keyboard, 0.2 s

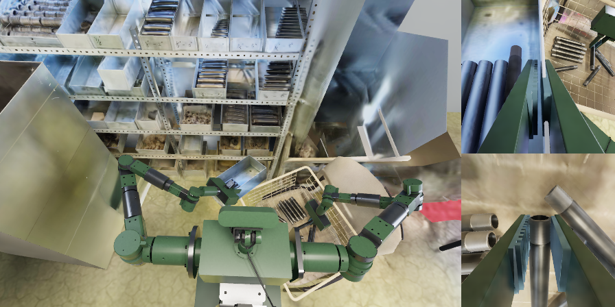R 452 1426 451, 0 100 0, 42 0 -91, 16. L 30 1160 524, 64 70 33, 62 -21 -76, 3. Camera 1463, 0 84 54, 100 1 0

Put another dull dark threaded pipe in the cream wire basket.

R> d1 s1 x16 L> x3
